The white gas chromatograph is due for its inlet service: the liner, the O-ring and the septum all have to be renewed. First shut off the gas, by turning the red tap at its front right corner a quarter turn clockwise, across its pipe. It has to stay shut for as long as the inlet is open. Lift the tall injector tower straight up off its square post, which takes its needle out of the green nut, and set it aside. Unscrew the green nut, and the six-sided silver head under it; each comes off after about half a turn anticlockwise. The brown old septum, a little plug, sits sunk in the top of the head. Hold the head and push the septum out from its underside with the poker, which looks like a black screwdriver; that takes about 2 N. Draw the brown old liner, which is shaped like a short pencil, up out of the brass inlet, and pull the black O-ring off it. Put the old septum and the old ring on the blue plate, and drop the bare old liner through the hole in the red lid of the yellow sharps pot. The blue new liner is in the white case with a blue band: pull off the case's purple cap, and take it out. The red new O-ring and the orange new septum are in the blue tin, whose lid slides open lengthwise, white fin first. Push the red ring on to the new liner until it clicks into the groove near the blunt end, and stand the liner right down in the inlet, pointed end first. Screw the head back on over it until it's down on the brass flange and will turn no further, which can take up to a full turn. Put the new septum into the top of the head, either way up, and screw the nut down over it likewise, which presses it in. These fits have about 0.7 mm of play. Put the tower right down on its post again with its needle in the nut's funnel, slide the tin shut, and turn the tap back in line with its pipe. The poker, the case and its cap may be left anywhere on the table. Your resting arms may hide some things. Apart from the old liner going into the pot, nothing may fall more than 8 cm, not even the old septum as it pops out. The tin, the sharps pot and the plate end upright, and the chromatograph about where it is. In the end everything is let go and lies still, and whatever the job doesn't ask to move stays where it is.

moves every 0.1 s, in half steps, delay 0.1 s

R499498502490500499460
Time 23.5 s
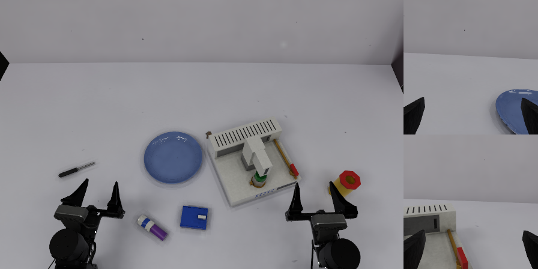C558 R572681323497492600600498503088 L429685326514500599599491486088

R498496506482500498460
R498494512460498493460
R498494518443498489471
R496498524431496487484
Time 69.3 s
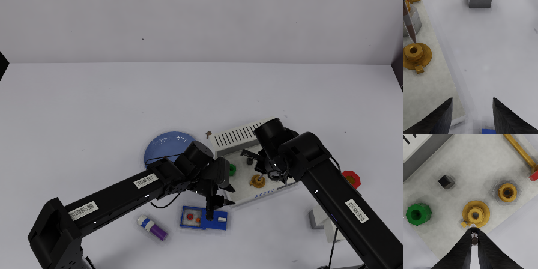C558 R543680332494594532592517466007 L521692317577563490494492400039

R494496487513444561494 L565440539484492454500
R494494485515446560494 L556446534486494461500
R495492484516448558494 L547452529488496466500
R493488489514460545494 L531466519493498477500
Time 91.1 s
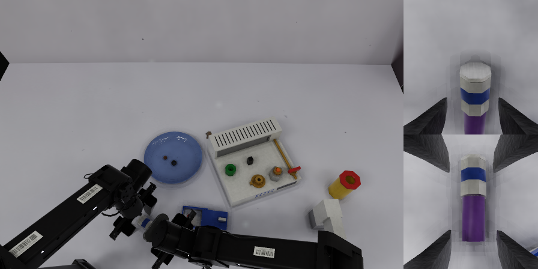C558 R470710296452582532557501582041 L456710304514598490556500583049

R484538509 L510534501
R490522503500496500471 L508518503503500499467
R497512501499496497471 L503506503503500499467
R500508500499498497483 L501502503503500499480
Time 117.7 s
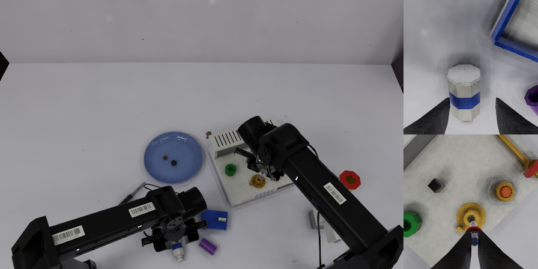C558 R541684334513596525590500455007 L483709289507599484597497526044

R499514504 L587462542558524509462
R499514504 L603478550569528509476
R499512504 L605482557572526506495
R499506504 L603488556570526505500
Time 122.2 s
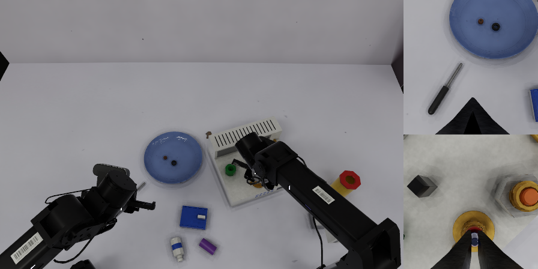C558 R541700335512596527590501456007 L450673316512581557598499480002

R500506500 L434458503499516502500
R500506500 L462470500500516500500
R500506500 L488486498499512497500
R500506500 L503492499501508498500
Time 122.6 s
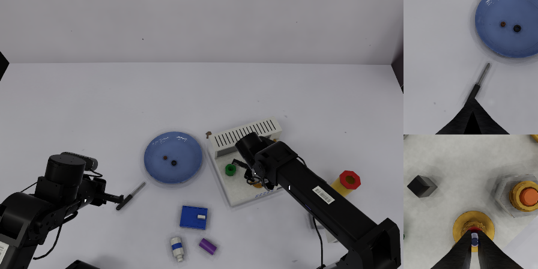C558 R541700335512596527590501456007 L437666317514582556597501475002

R500506500 L507496498
R500506500 L504496499
R500506500 L504496501
R500506500 L506494500
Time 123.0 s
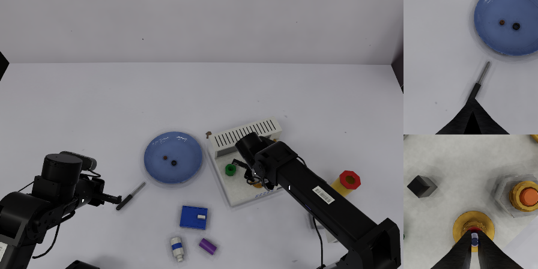C558 R541700335512596527590501456007 L437666317515582555596501473002

R500506500 L506496502
R500506500 L502496501
R500506500
R500506500
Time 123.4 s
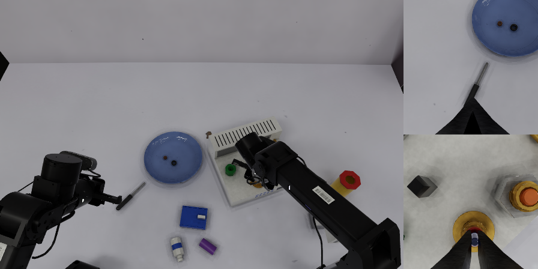C558 R541700335512595527590501456007 L437665317516582555596500472002

R500506500
R500506500
R500506500500502500524
R500506500500502500524
R500504500500500500517
hold
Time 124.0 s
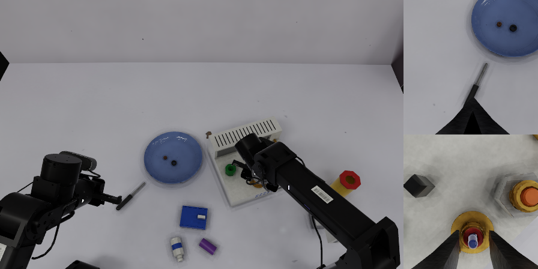C558 R541702335513596526590500456028 L437665317516582556596500472002

hold
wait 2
R500486500
R500472500
R526436505486518510525
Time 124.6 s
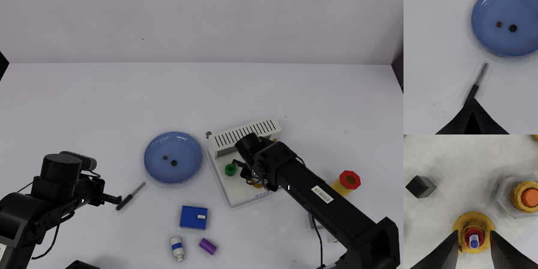C558 R541700335513595527590501456029 L437665317516582556596500472002

R550408509472536520525
R567464508462548525513
R566536499453550526500
R537570496466530518500
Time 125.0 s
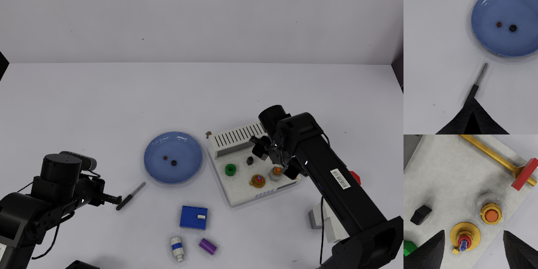C558 R551690339505599511576503435053 L437665317516582556596500472002

R508566496486512510500
R490550499
R492538504
R495522502
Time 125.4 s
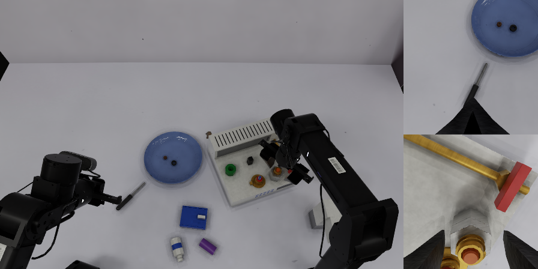C558 R555701339500600500569500428053 L437665317516582556596500472002

R496510501
R496502501
R496502499
R496502499
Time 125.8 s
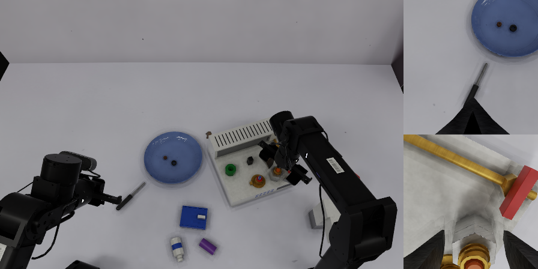C558 R554703339500600501569501428053 L437665317516582556596500472002

R496500499
hold
hold
hold
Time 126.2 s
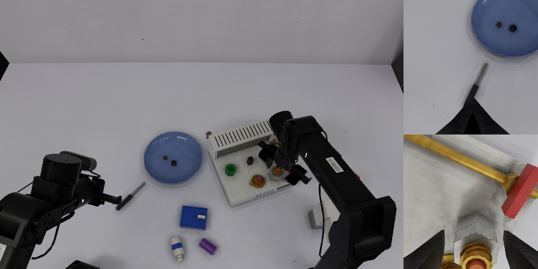C558 R554703339499600500569501428053 L437665317516582556596500472002

hold
R499502497500502500486
R497504497500502500487
R497502497500502500475
R498500499502502501481
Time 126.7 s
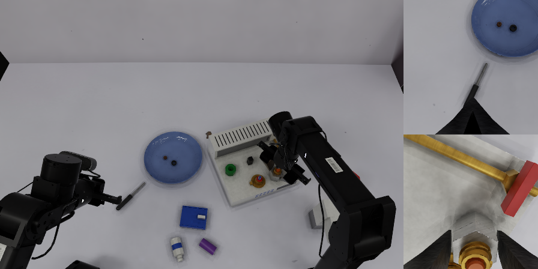C558 R554704339499600500569500427038 L437665317516582556596500472002

R500500500502500501489
R500500500502500501489
R499500502502500501489
R500488500
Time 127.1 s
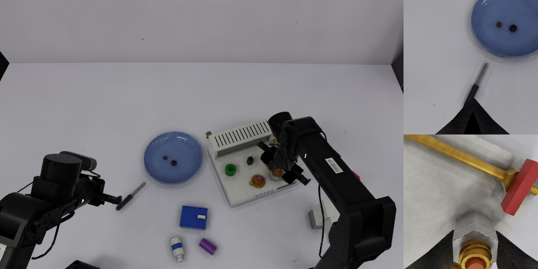C558 R553704339499600500568500427034 L437665317516582556596500472002

R500476500
R496450499500472500490
R491430495501444498490
R487432489499410497490
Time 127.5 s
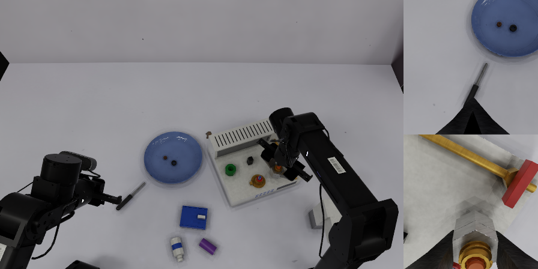C558 R553698339499600501575502433034 L437665317516582556596500472002

R486444487497390497490
R485458489497380497490
R485468489499378497490
R482476490499376497490
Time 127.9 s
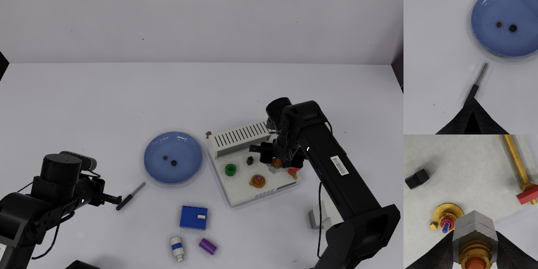C558 R549687338499600501600501493034 L437665317516582556596500472002

R482480492499376497490
R481488494501376498490
R483494494501376498490
R480504495501376498490
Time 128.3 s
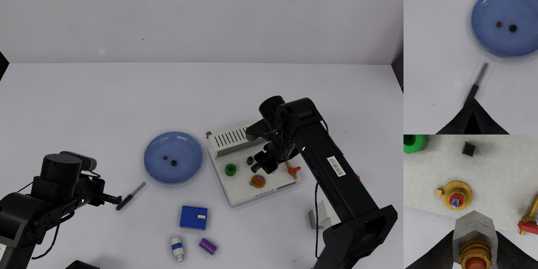C558 R546684336500600500577500564034 L437665317516582556596500472002

R480510495500376500490
R480524495500376500490
R478532497502378501490
R484532499502414501490
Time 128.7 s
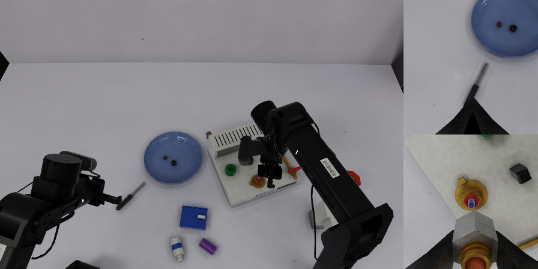C558 R543688335501600499511501599034 L437665317516582556596500472002

R489526502501450503490
R493514502501478503490
R496504501501490503490
R496498501
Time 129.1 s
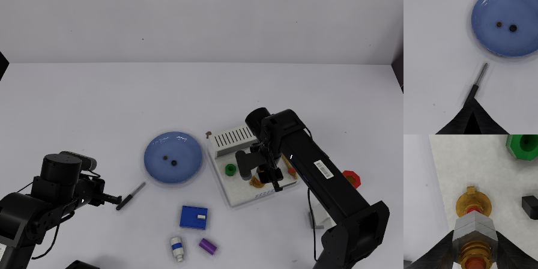C558 R541692335501600500480500598034 L437665317516582556596500472002

R496496499
R498496499
hold
R496498499
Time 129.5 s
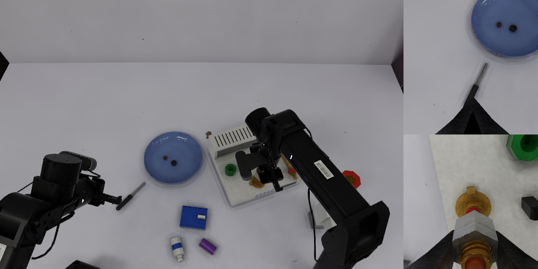C558 R541692335501600500479500598034 L437665317516582556596500472002

R496498499
hold
hold
hold
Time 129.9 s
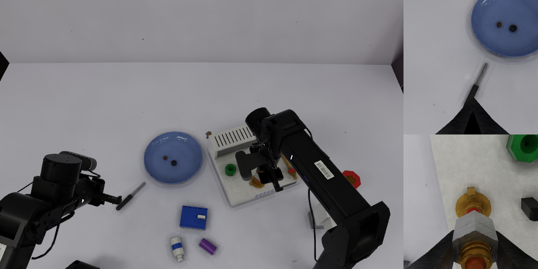C558 R541692335501600500479500598034 L437665317516582556596500472002

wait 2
R500510500
R502520501
R502534501500502500490
R502540501
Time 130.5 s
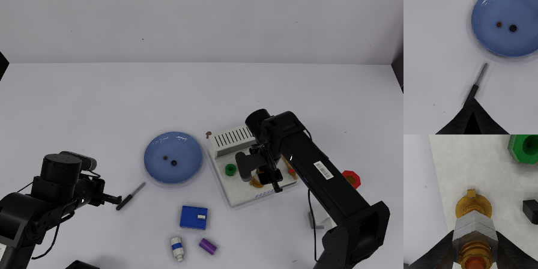C558 R541694334500600500478500598034 L437665317516582556596500472002

R501534503
R501526503
R501522503
R501520503
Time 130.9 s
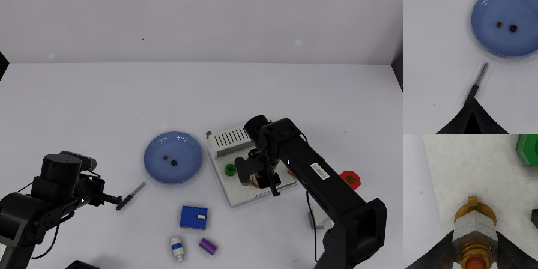C558 R541700334500600500478500598034 L437665317516582556596500472002

R502514501
R500508500
R500504500
R502504501
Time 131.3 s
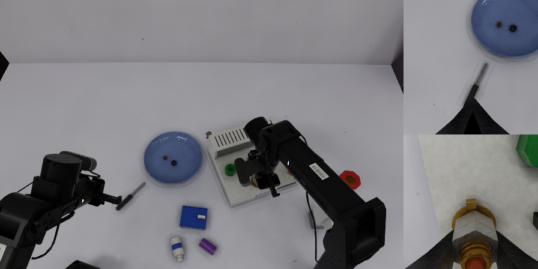C558 R541702335500600501479499598034 L437665317516582556596500472002

R503504499
R501504498
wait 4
R500504500500516500490
R500502500499530502490
R500504500497566501490
R498504499497594501490
R498504499499614502490
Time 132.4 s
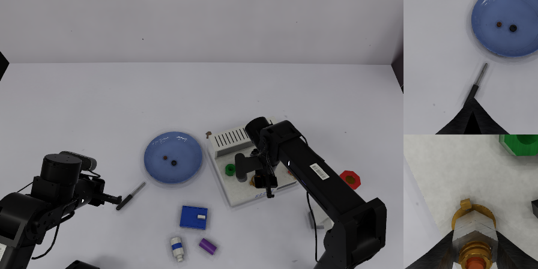C558 R541702335500600501506499600034 L437665317516582556596500472002

R498504499499622502490
R498504499499626502490
R499504502499628502490
R499504502497628501490
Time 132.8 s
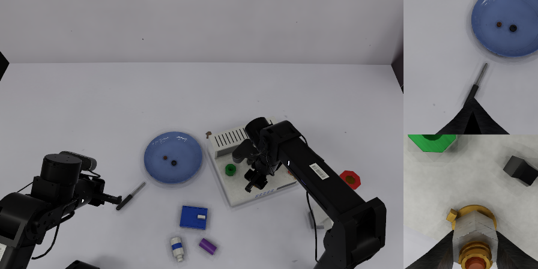C558 R541702334500600500572500569034 L437665317516582556596500472002

R499504502497628501490
R499504502500628500490
R499504502500628500490
R501504503498628499490
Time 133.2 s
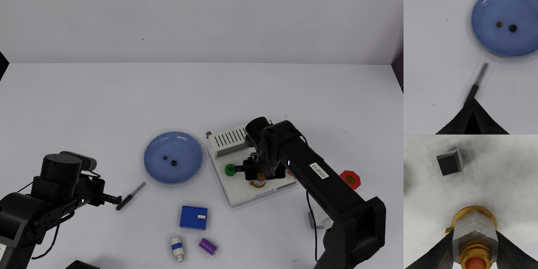C558 R541703334499600500600501497034 L437665317516582556596500472002

R501504503498628499490
R501504503498626499490
R503504503498626499490
R503504503500628500490
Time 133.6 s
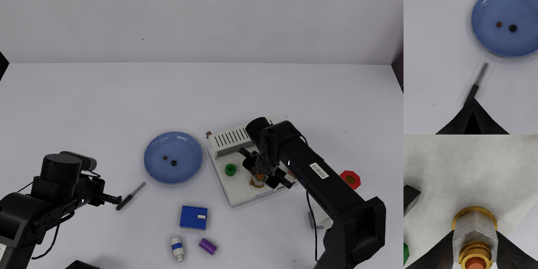C558 R540703334498600500569501427034 L437665317516582556596500472002

R503504503499628497490
R503504503499624497490
R503504503499620497490
R503504503499590497490
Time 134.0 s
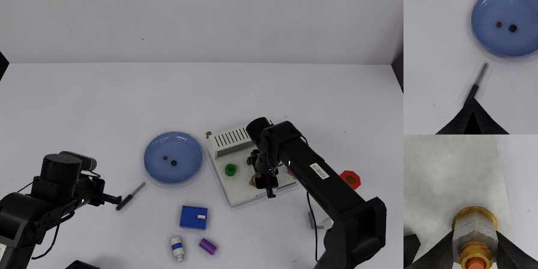C558 R540703335498600500498500400034 L437665317516582556596500472002

R504504501501564498490
R504504501501536498490
R504504501499520497490
R504504501499514497490
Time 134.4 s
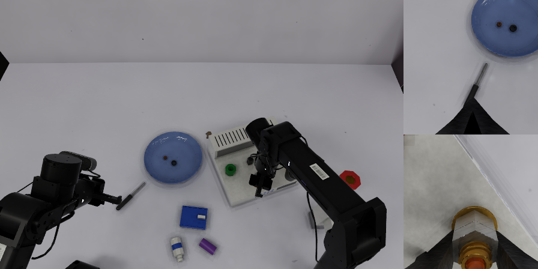C558 R540703335498600501468500405034 L437665317516582556596500472002

R504504501499512497490
R504504501499512497490
R504504501499510497490
R504504501501510498490
